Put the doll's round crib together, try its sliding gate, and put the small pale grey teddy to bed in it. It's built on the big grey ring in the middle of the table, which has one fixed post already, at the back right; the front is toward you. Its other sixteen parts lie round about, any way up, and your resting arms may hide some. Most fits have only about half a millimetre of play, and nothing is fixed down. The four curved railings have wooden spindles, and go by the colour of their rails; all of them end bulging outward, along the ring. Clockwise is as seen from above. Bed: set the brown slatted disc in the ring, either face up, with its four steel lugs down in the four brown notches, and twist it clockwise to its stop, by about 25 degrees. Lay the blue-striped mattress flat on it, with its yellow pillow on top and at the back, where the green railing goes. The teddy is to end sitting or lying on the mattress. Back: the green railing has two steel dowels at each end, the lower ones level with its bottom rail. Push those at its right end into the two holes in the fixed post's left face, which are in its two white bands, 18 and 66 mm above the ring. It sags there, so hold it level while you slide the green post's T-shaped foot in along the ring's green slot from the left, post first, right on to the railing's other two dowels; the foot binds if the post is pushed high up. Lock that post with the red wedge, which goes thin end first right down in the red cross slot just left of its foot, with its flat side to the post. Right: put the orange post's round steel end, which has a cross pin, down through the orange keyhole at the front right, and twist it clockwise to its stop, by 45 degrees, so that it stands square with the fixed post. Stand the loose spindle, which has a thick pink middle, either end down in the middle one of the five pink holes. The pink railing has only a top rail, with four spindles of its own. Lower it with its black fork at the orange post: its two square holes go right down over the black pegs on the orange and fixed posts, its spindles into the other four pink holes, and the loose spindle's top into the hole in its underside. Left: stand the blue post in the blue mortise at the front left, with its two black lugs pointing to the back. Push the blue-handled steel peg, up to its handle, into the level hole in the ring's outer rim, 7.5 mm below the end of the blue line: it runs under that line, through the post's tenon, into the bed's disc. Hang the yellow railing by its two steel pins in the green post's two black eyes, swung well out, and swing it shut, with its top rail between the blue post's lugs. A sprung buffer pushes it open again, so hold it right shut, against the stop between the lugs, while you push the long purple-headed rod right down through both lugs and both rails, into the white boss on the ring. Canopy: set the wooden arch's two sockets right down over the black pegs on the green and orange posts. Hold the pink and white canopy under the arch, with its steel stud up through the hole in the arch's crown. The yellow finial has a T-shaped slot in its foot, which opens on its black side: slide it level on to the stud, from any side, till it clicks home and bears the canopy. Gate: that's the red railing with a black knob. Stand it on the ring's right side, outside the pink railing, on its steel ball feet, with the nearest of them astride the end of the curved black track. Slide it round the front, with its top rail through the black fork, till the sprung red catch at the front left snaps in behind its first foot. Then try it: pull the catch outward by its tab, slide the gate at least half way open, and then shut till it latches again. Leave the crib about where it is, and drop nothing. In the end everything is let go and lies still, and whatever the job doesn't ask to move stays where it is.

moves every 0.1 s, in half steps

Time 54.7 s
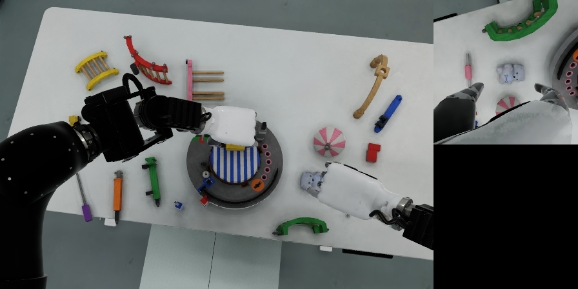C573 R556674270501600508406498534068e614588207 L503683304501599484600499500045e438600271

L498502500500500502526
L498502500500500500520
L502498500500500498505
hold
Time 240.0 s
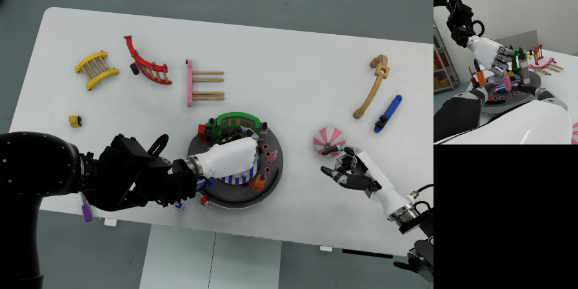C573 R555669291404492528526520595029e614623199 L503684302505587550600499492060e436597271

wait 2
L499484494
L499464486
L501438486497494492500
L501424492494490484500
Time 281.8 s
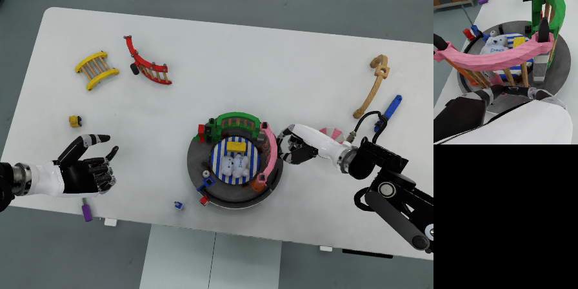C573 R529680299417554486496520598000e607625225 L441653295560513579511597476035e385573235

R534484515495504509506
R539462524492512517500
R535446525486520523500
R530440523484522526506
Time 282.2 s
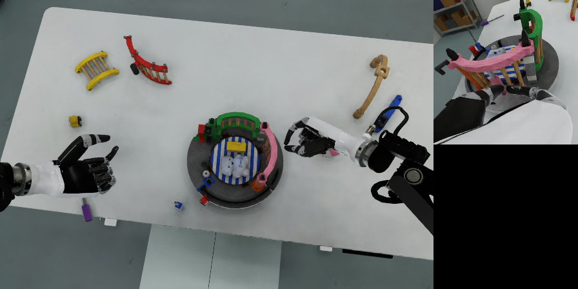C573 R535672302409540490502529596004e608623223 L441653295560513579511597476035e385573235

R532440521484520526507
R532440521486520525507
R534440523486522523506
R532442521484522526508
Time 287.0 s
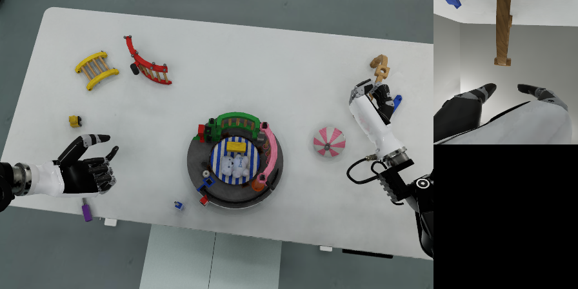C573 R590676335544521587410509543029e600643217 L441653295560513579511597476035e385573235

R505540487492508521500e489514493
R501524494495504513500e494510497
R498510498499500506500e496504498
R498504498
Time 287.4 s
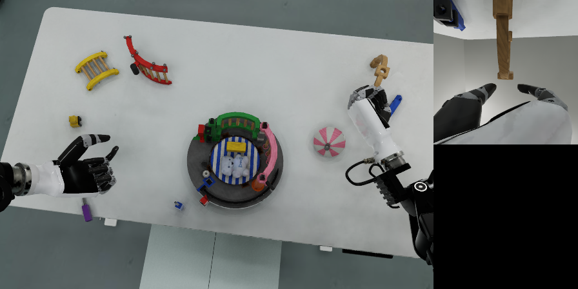C573 R591680334544527585411504545029e599645216 L441653295560513579511597476035e385573235

hold
hold
hold
R501508508
R505514514
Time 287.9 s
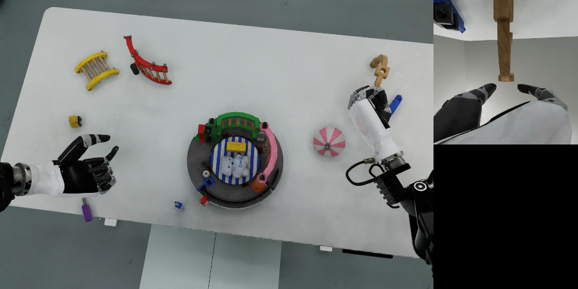C573 R592681334544528585411503545029e598645217 L441653295560513579511597476035e385573235

R504512516
R501508512
R501506512e483512510
R501506512e483512510
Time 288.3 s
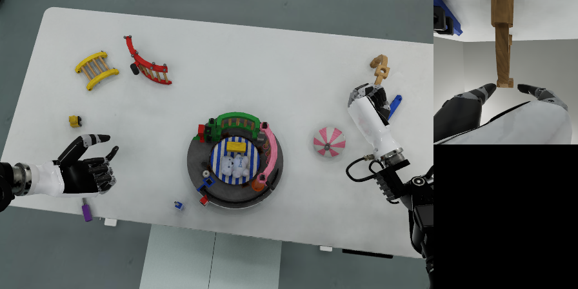C573 R592683337544527586411504545029e595646220 L441653295560513579511597476035e385573235

R503508512
R501506508
R501502508
R499504506500502500500
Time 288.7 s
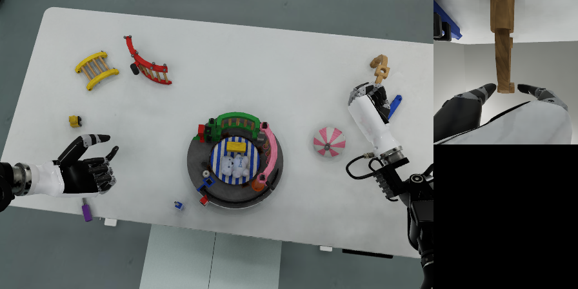C573 R593685338544528585411503545029e594647222 L441653295560513579511597476035e385573235

R498500504500502500468
R498500502500500500468
R500498502500500500491
R500498502500500500493
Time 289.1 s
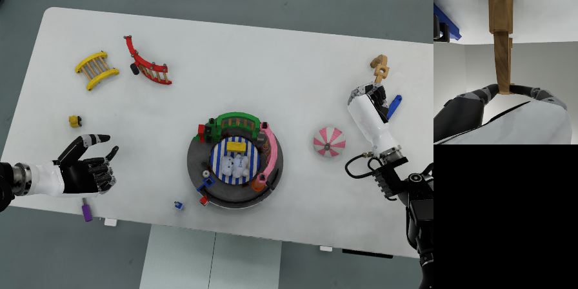C573 R593685338545528585411503546010e593647223 L441653295560513579511597476035e385573235

R498498500500500500493
R498500500500500500493
hold
hold
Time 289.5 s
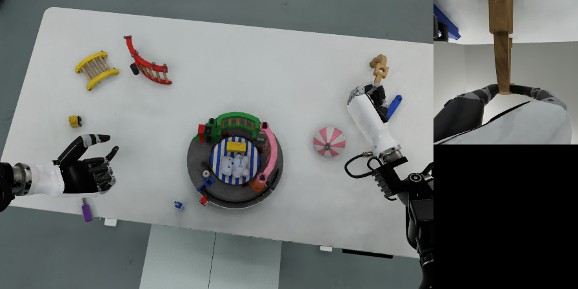C573 R593685338545528585411504545010e593647222 L441653295560513579511597476035e385573235

hold
hold
R500482500
R500466500
R508448495506492497493
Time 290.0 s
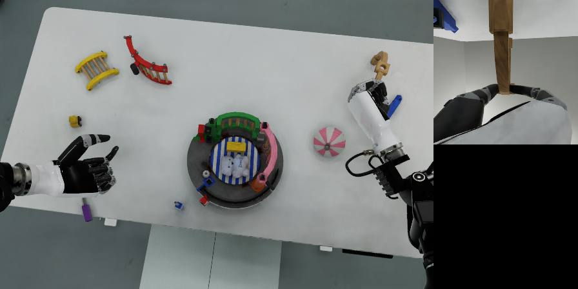C573 R592680338543527586410503544010e595646221 L441653295560513579511597476035e385573235

R511442489508484497493
R511462491506490497493
R508484497
hold
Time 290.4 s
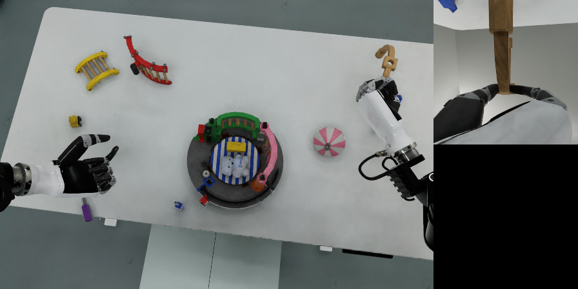C573 R593674337539524589408502539010e598643220 L441653295560513579511597476035e385573235

hold
hold
R488490503500496498493e504496502
R453464509506486497493e509486509
R405428513512470497493e514472517
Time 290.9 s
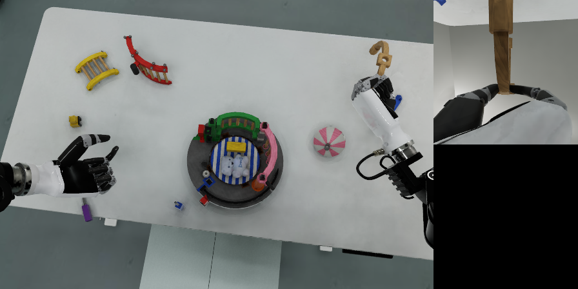C573 R587670338533522592406503533010e599641221 L441653295560513579511597476035e385573235

R362402508516458494493e518458524
R332390488515448492493e523446528
R315398460513440493493e525436528
R314412430509438493493e525428526
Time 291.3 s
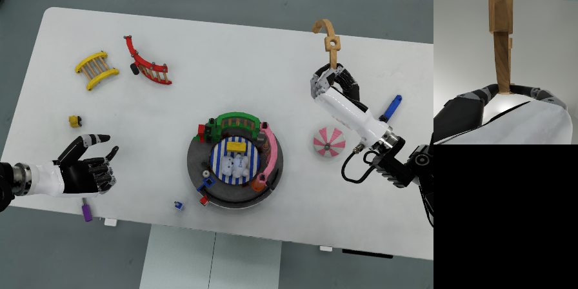C573 R552651334497513599400505496010e603631226 L441653295560513579511597476035e385573235

R327434400501438492493e524424520
R349456378495440492493e521422512
R380474367491448493493e519424506
R409488368487456495493e516430498
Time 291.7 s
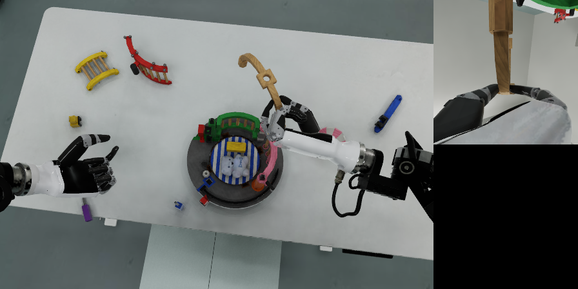C573 R524644309459518589410507457010e607617228 L441653295560513579511597476035e385573235

R434494378483462496493e514438495
R456498396484470498493e509450493
R472496422488480499493e507462491
R487498453492490499493e505476493
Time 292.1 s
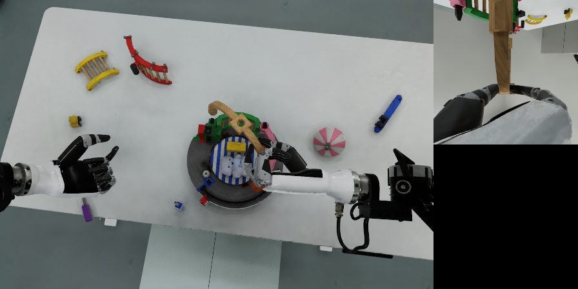C573 R515644290443527578420503441010e609608228 L441653295560513579511597476036e385573235

R496498480e504490496
R500498496
hold
hold
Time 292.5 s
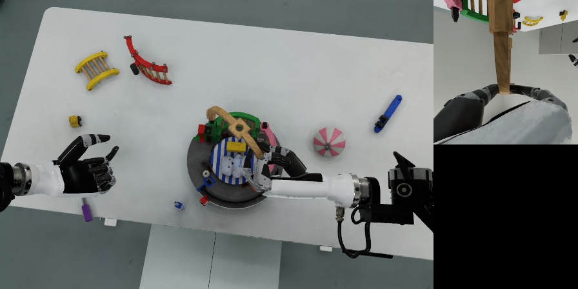C573 R515643288443528577420502440010e609607227 L441653295560513579511597476036e385573235

hold
R502506500
R502512500
R502512500498502502493
R498512500
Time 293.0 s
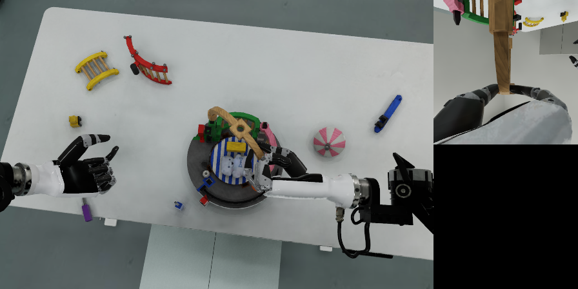C573 R515645289443528578420502441010e609608227 L441653295560513579511597476036e385573235

R498514498e501524494
R498514498e501528494
R500514498
R500516500
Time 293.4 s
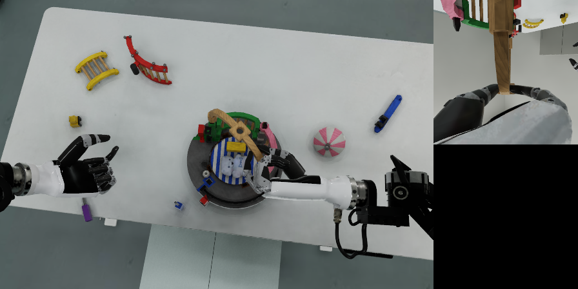C573 R515647288443528578419502441010e609611226 L441653295560513579511597476036e385573235

R500516500
R498514500
R498514500
R500516498e499524494
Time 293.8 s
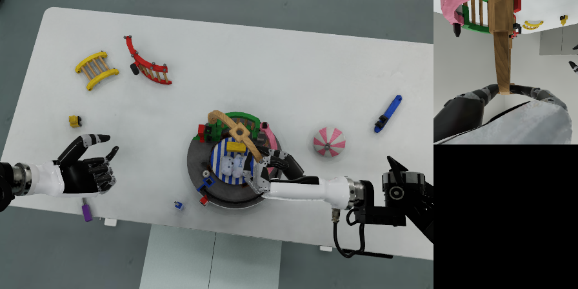C573 R515649289443528578420502441010e609613227 L441653295560513579511597476036e385573235

R500514498e499524492
R500514500
R498514500
R500510500
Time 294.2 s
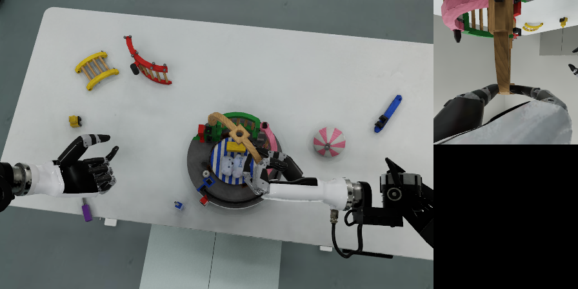C573 R515651288443528578420501441010e609616226 L441653295560513579511597476036e385573235

R500506500
R500506500
R500506500
R500506498
R500504498
R500504498
R500504500
R500504500
R500504500
R500504500498500498524
R500504500498500498524
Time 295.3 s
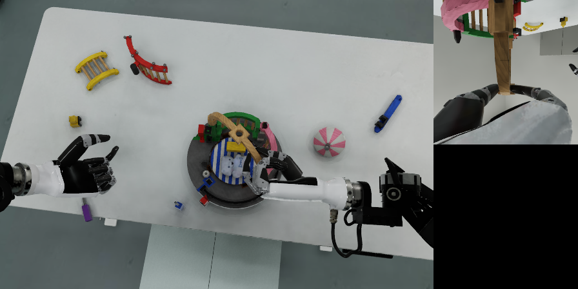C573 R515652289443528578419501441012e609616226 L441653295560513579511597476036e385573235

R500504498500498498516
R500494500502500502505
R498494500
R498496500
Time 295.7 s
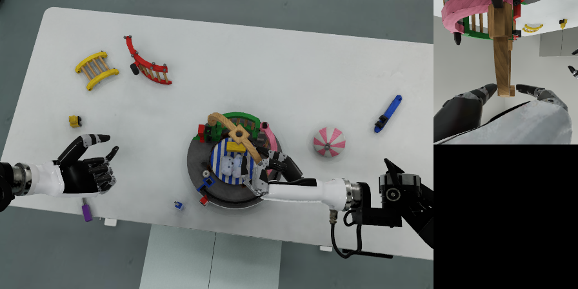C573 R515652288443528577420502441025e609616225 L441653295560513579511597476036e385573235

hold
R509486489
R518474476
R524470478505496489512
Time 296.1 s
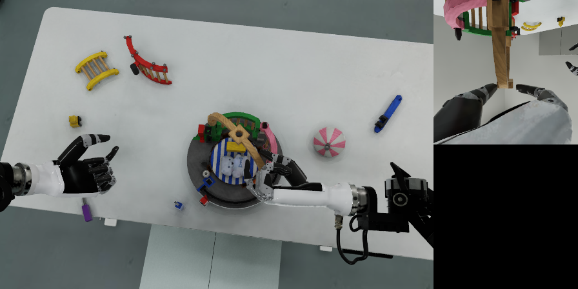C573 R517649285443528577420502440027e611613223 L441653295560513579511597476036e385573235

R523472484512494479512
R520474494517494470520
R514480499519492466516
R512480503521490466522
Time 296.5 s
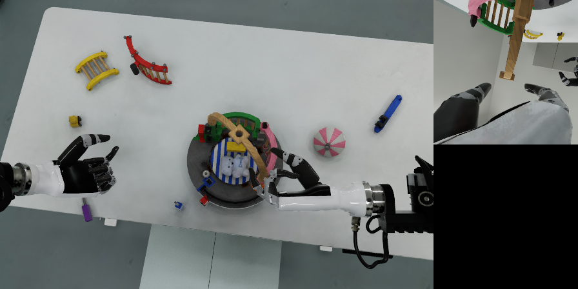C573 R520645284445532577427525437049e612605220 L441653295560513579511597476036e385573235

R510480503521490466517
R510482503521490466522
R510478503521490466516
R510480503521490466522
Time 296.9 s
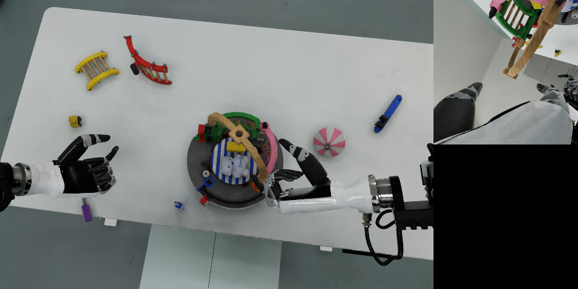C573 R523642284447535577440549437076e610592222 L441653295560513579511597476036e385573235

R508478503521490466516
R504486502512494479509
R498490500505498493500
hold
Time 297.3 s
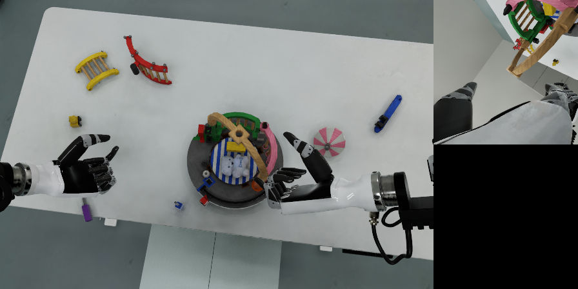C573 R524640285449536578448560439086e608583222 L441653295560513579511597476036e385573235

hold
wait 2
R502502500502500498500e500500500
R502502500504498496500e500500498
R504502500508496495500e500498498
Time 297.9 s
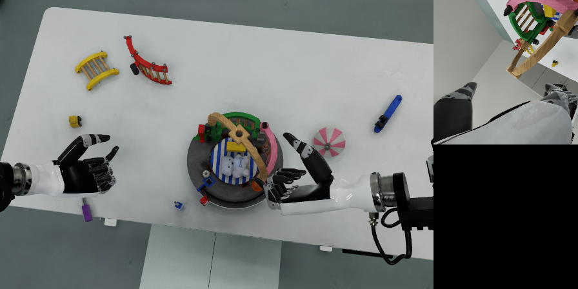C573 R524640285449535578450562440086e608583221 L441653295560513579511597476036e385573235

R506502499511494493500e500498496
R508504499513492489500e502498496
R510504501515490486500e502498496
R510504501519490486500e501498494
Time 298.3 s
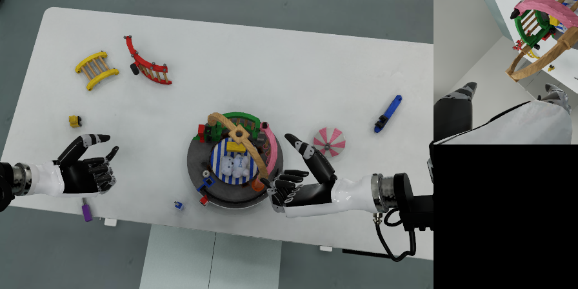C573 R526641285447533578458571443086e608582221 L441653295560513579511597476036e385573235

R512504503523488484500e503498492
R514504503524486482500e503498492
R516502502526484481500e503496490
R517500504528484479500e503496490
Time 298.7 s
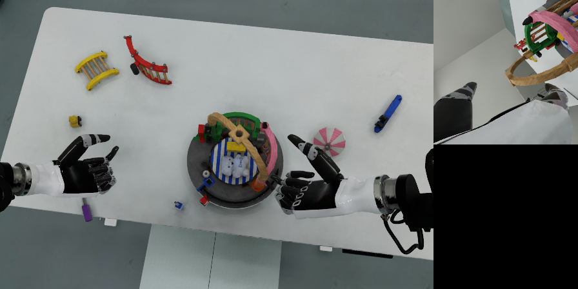C573 R530642286443526578477586455086e608582219 L441653295560513579511597476036e385573235

R521502506530484477500e503498490
R521498508532480475500e503498490
R521496510533480473500e503496490
R521496512535480472500e503496490
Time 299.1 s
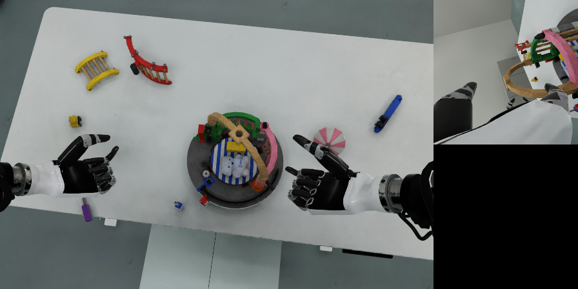C573 R534642289436519575500597475086e609581217 L441653295560513579511597476036e385573235

R523494512535478472500e503498488
R523494512533478471500e503498488
R523490514535478468500e503498488
R524486516535478468500e503498488
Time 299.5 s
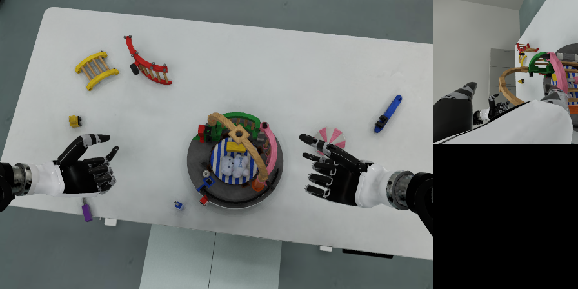C573 R539640292429517568525597502086e609581215 L441653295560513579511597476036e385573235

R524484518535478468500e503498488
R524482518535478466500e503498488
R524478518535478466500e503498488
R524476520535480466500e503498488
